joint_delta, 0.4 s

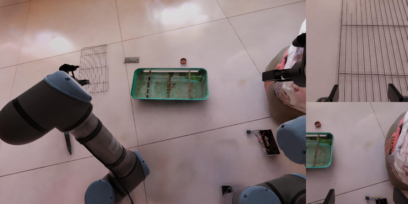R joints -72 -53 -112 -78 83 17, 369 -338 429, 47 1 -88, -2 -100 -2, 88. L joints -46 -117 -116 -10 73 31, 607 570 68, 52 10 -85, 15 -99 -2, 75. Camera 10 3 962, 46 11 -88, 4 -99 -11

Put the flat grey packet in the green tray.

L473480549452516547499
